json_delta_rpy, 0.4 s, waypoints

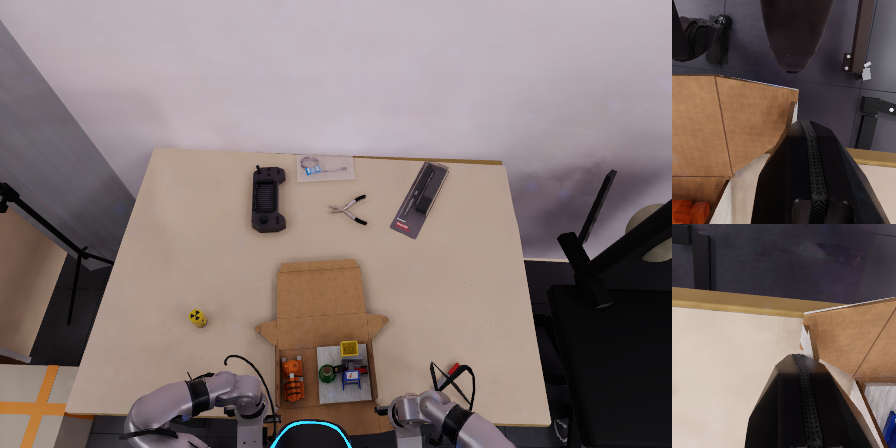R 152 -180 48, -1 -1 -100, -13 99 -1, 0. L 110 141 49, -35 -3 -94, -13 99 2, 0. Camera 67 -23 1098, 48 1 -87, 5 -100 2

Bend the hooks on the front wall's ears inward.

{"right": {"position": {"x": 0.3, "y": 2.6, "z": 1.0}, "rotation": {"roll": 0.7, "pitch": 0.3, "yaw": -0.2}}, "left": {"position": {"x": 2.0, "y": -2.4, "z": 2.1}, "rotation": {"roll": -0.5, "pitch": -0.4, "yaw": -0.1}}}
